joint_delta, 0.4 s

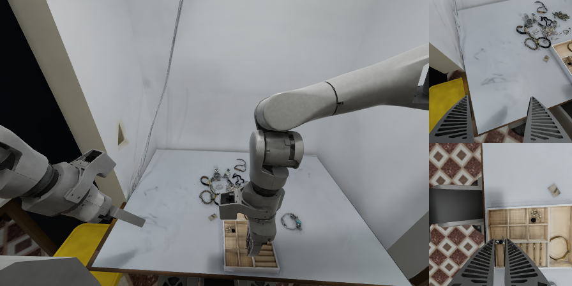R joints 16 -36 -110 -132 113 -73 -24, 19 -86 64, -3 -1 -100, 100 -4 -3, 19. L joints 154 75 -73 -143 -132 65 48, 62 274 145, 38 -14 -91, -35 -94 0, 119. Base. Camera -236 23 577, 85 0 -53, 1 -100 2

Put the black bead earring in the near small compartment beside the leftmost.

R533533440497571584420495 B500500500
